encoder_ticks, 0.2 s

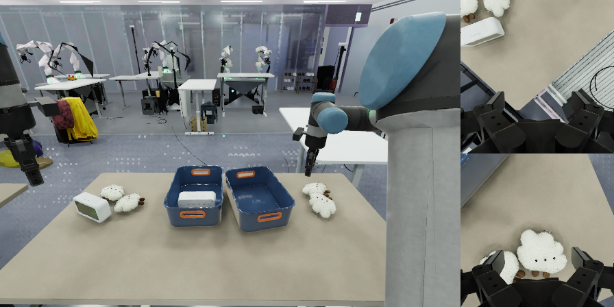R joints -188 -60 87 -117 -90 -70, 675 -361 116, 0 0 -100, 88 -47 0, 85. L joints -205 -116 116 -89 -89 19, 332 405 305, -1 2 -100, -69 -73 -1, 85. Camera -78 -36 558, 90 0 -44, 0 -100 0
-86,1365,3036,718,1026,1257,85,-283,731,3363,1037,1031,2259,85

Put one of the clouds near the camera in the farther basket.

-85,1373,3043,704,1026,1258,85,-283,731,3363,1037,1031,2259,85
